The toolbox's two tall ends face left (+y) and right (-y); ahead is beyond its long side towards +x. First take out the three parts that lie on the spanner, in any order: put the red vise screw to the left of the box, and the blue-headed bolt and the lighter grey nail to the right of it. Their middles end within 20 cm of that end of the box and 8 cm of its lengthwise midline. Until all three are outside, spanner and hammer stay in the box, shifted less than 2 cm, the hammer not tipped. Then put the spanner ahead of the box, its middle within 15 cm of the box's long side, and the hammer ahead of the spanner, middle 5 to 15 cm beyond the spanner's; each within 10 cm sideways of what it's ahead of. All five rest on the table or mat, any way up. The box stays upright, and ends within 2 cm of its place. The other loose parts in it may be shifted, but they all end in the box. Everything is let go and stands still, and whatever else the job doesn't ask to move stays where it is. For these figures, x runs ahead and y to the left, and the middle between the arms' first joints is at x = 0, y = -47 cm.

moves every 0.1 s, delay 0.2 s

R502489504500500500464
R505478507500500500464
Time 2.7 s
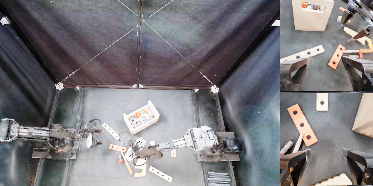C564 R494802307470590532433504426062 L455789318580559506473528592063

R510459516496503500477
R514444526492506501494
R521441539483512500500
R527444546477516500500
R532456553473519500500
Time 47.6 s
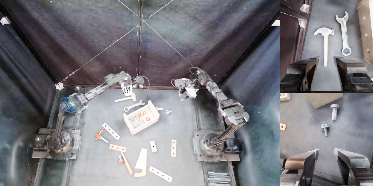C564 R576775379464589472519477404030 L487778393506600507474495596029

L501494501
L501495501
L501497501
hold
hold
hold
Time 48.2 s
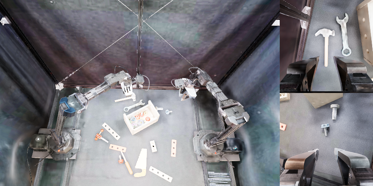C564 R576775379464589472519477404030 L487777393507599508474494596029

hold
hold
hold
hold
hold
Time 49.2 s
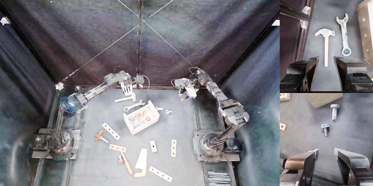C564 R576775379464589472519477404030 L487776393507599508474494596029

done
